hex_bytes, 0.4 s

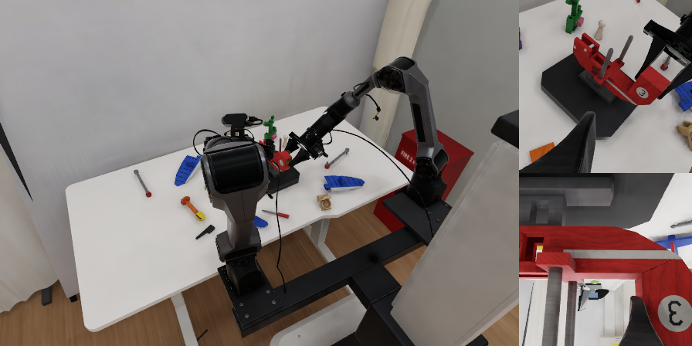R 99 709 831, -72 56 -41, 50 0 -87, 42. L -11 577 729, 39 56 73, 92 -23 -32, 100. Camera 840, 0 68 73, 100 0 0

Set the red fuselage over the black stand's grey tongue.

841802833800800800AFA800800800800800800000
